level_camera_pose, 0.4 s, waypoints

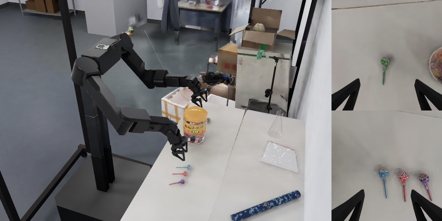R 104 1208 1328, 43 89 -14, -24 -4 -97, 73. L 255 1178 1806, 47 85 -25, -47 0 -88, 84. Camera 1318, 0 56 83, 100 0 0
R526802582543589486476496403073 L564794702547585475453500412084

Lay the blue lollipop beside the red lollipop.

R522794588552585489480500402085 L564794701547585475453500412085
